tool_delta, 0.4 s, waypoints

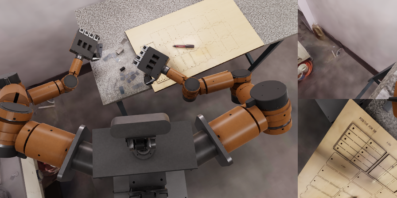R -37 1157 548, 2 99 13, 35 11 -93, 48, tips -96 -75 148, -102 -123 151, -78 -140 150, -37 -90 44, -19 -109 35. L -391 1246 745, -33 92 21, -28 -31 91, 42, tips -92 80 143, -99 119 151, -74 136 149, -37 90 43, -19 109 34. Camera 1264, -1 95 31, 100 1 0

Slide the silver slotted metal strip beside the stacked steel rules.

R499501501500500500499i499499500m500500500r499499499l500500499 L502521507500500500499t500500500i500500500m500500499r500500499l500500500
